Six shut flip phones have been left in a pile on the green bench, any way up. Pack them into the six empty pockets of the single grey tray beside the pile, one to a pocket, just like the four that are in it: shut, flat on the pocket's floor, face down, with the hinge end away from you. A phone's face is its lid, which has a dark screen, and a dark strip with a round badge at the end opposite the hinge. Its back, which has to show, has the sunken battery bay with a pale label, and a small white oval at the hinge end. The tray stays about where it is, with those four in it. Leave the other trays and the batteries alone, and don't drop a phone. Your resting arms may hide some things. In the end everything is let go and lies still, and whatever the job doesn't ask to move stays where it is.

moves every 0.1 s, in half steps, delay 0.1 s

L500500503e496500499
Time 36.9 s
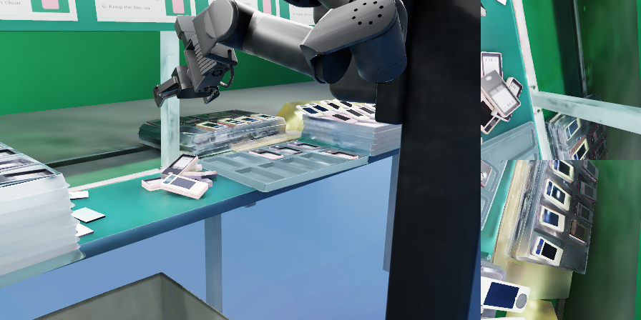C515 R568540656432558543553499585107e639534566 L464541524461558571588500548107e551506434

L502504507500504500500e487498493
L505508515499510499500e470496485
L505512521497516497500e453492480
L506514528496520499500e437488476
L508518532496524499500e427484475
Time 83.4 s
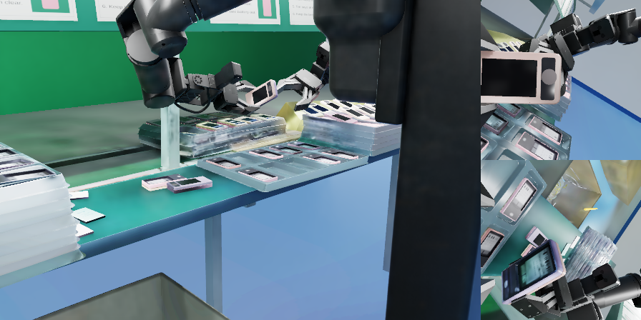C515 R532548595432536436429446545072e641490635 L511546590581519556515585450052e461498495

R482490499511490535500 L510494512538502495490
R483492498511492535500 L507496513538498495490
R483490498511494535500 L506496508537498496490
R484492496511494535500 L504498504521498498490
R483492495512494536500 L502498504
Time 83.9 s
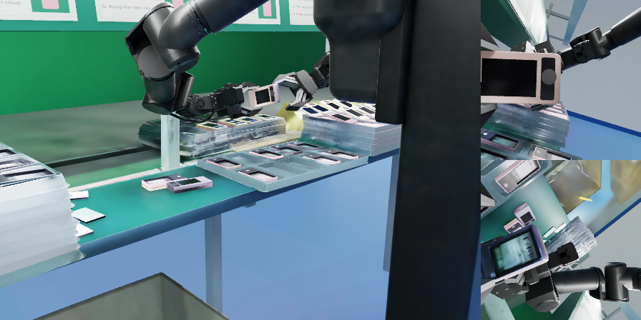C515 R527545593429519433448421532072e635496635 L513546593581498558517596480052e466505499

R483494492512496534500
R481494493511498535500e486532486
R484494490512498536500e488534483
R484496490511500535500
R481498488506500520500
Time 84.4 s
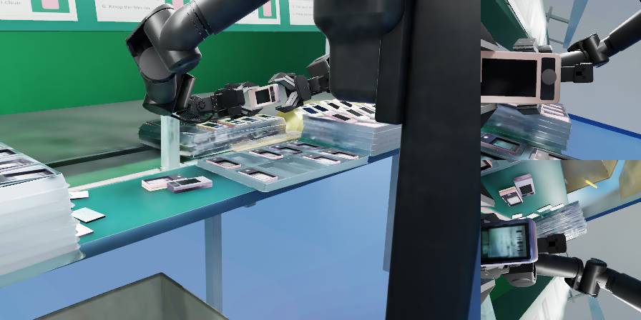C515 R523543591428503431477405520072e630503633 L513545593581497559518597481052e466506499

R480502486
R487502490
R491500492
R491502492
R491502492
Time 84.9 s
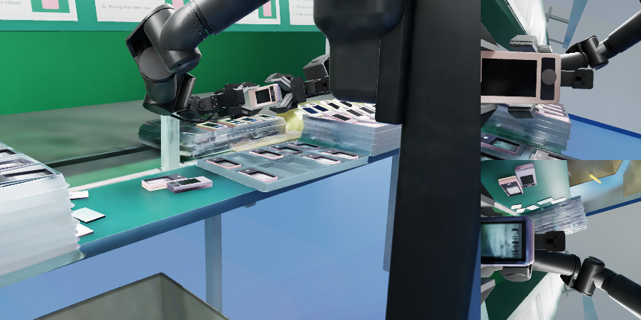C515 R520543588427500431482403518072e628505632 L513545593581497559518597481052e466506499

R494502494
R496502496
R496502493
R496502493
R496502493
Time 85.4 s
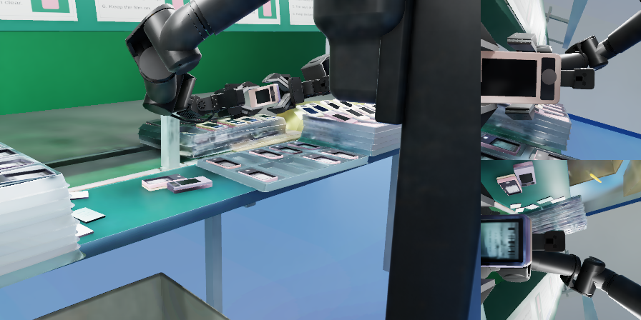C515 R518543587427500431482403518072e627506631 L513545593581497559518597481052e466506499

R494502494
R497502497
hold
hold
hold
R501502501499502501466
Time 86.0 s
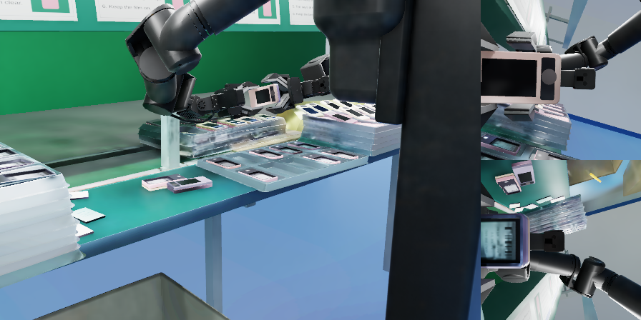C515 R517543586428500431482403518072e626507631 L513545593581497559518597481052e466506499

R503504503499502501466
R503504503500502500477
R500500503499502501486
R500500503499502501486 L500500500500500500520
R500500503500500500486 L499498499499500499520
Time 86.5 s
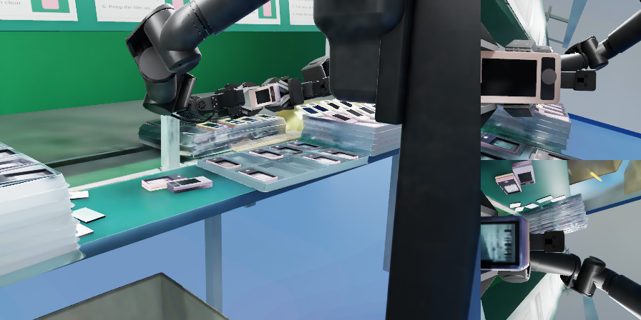C515 R518543586427499432483403519052e627506631 L513545593581497558517597481054e466506499

R516506512510500493490 L476506482489500503516
R532510522518500487490 L451514464479500508505
R535512525518500487490 L442514462479498508500
R529522511518500487490 L445520462478498506500
R527534498519500485490 L445528459476498508500
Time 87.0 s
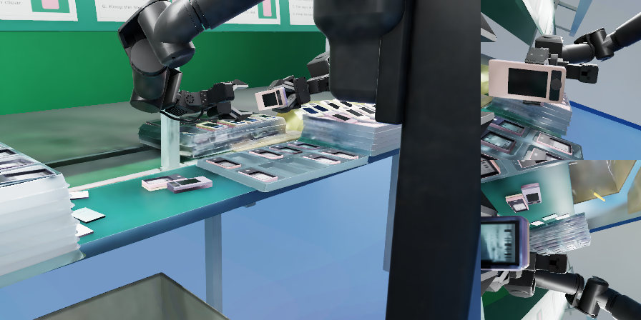C515 R523547589428514432474404508052e632502632 L505547587581507558515594469071e463502496

R528536491517500485490 L447528463478498509500
R528540488517500485490 L447528463476498508500
R528542488519498483490 L447530460473496508500
R525534488515498484490 L452528466479496508500
R522532488517498485490 L454528464479496508500
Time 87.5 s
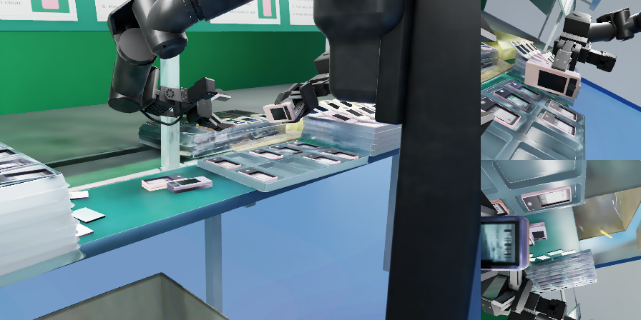C515 R530557587431535436460409492052e637499632 L492554577579524557510586450072e461497493

R525540485522498482490 L450530463473494508500
R518530487515498487490 L457526467479496508500
R519528485515498487490 L458526466479496508500
R521538487522498480490 L451528462473492508500
R517524485514498486490 L461522468479494508500
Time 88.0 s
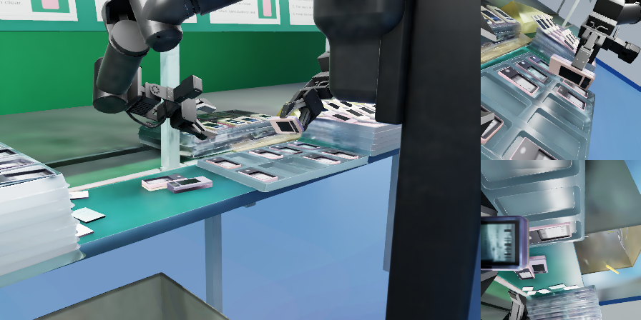C515 R535566585439556444447418476052e640498632 L481561569574540554507575434072e459494491

R515524487515498487490 L461524468479494510500
R520536488524498481490 L454528464473490511500
R514518486514498488490 L467518474483494506500
R511516486512496487490 L470518474482494508500
R515530490522496480490e490524490 L460526467473490511500
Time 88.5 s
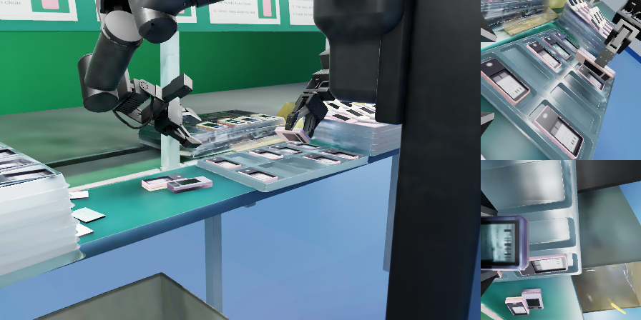C515 R539573583449572453437432463052e639499631 L472567562567555549507561421072e458489487

R512526484524496478490e486530489 L452528460471486513500
R512524481522496480490 L455526463471486513500
R510522484524496478490 L458520466472486512500
R511520483522494477490 L460520467473484513500e503486462
R505514486522494480490 L462518470473482513500e503486459
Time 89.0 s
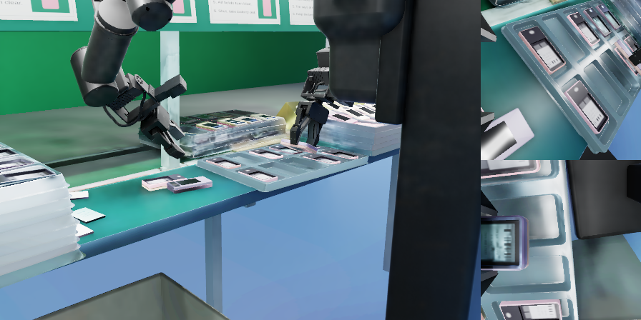C515 R544581581469591471425458448052e634505629 L460574553554574539512540409072e457484480

R504514490524496478490 L468516472475482512500
R504510490524494478490 L471516475476484513500
R500508492524494478490 L473514477478482515500
R498508496525496477490 L475514477478482515500
R498506493522494477490 L477512478478482515500
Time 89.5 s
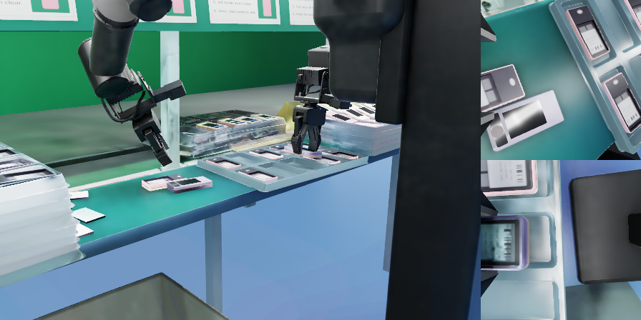C515 R546585580492599492422489439052e624513627 L451580547537588528524520405072e457480472

R496502493511496488490 L480510481476480516500
R491500497 L484508485479482516500
L493504490489490509500
L494504492489490509500
L490506488486486512500
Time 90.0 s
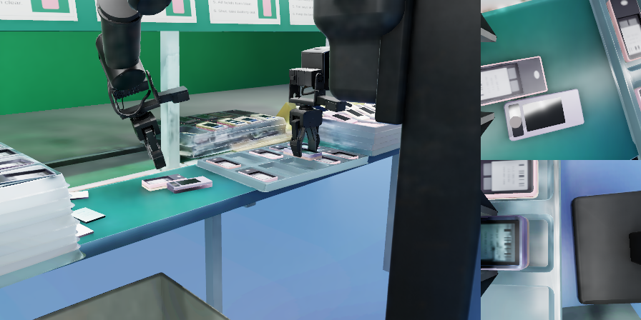C515 R546585580500600499422500437052e617516625 L446582543522596517537508407072e458477469

L497504492489490512500
L498502493494494506500
Re492492509 L500502494492492506500
Re490490510 L494504492488486510500
L498504496489488512500
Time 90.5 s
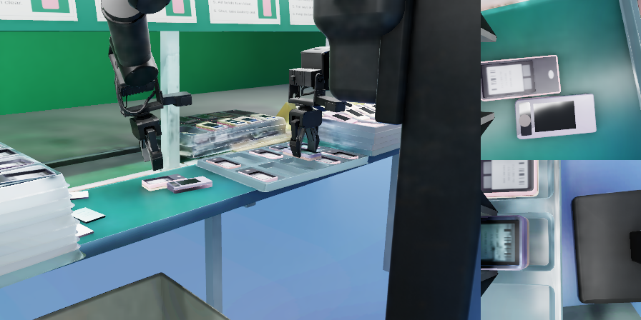C515 R546585580500600500422499437052e616515625 L444583541511599510546504411072e458477469

L498504496486486514500
L498504496485482519500
L504500501490490510500e500514508
L507500501e503510500
L506504497
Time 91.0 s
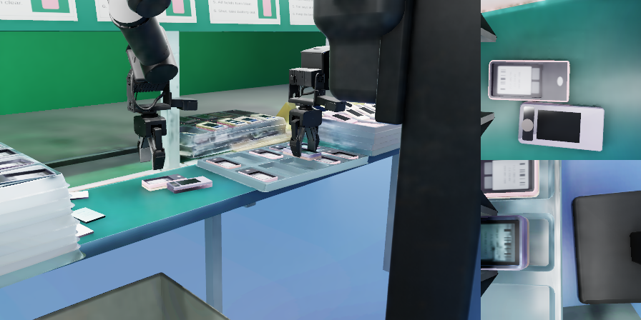C515 R546585580500600500422499437052e616515626 L443583540499600501556501417072e457478472

L503504494
L501502496
L501502496
L503502497
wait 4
R501512499 L497512497504500496500
R503526497 L496526496505500491500
R503528497 L491528495505498489500
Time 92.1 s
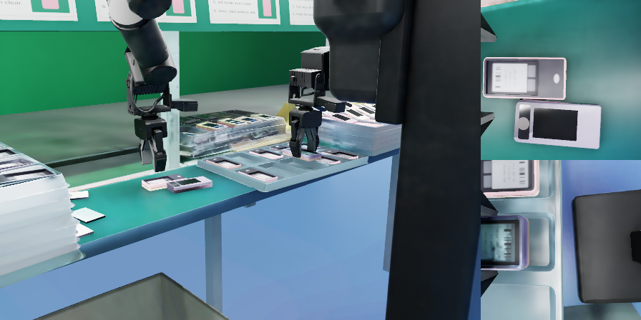C515 R546587580499600500422499437052e616515626 L444585540502600502556501417072e458479471

R503522494 L494526500507500487500
R500516494 L496524502507500490500
R501512496 L499520501505498491500
R500506497 L500512503504500493500
R500504497501500499514 L499510504
